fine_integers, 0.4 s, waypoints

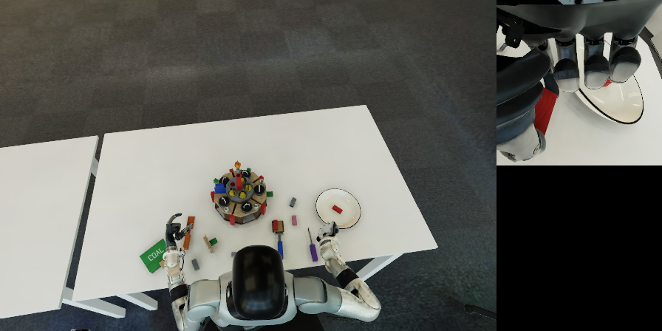R 231 -295 41, -6 -52 -85, -99 -11 13, 38, tips -14 -72 137, -15 -123 135, 2 -82 86, 16 -84 82, 28 -86 76. L 297 258 116, 71 -69 15, 70 71 -5, 48, tips 13 67 138, 11 129 135, 17 82 84, 30 83 78, 44 87 71. Camera -136 10 1121, 56 0 -83, -2 -100 -2
23126,-29535,4050,20068,-17353,4305,3844,-1368,-7158,13693,-1472,-12285,13514,158,-8240,8581,1562,-8399,8164,2829,-8639,7583,29657,25843,11567,5154,13662,-6810,4826,1309,6685,13816,1053,12851,13541,1704,8168,8442,3017,8327,7822,4380,8678,7107

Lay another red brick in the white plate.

30750,-32116,7742,22881,-14804,5552,0,-1369,-7155,13694,-1470,-12277,13514,160,-8238,8587,1561,-8400,8158,2829,-8639,7583,29674,25825,11568,5151,13658,-6821,4763,1306,6674,13819,1053,12851,13541,1704,8168,8442,3015,8329,7815,4380,8678,7106
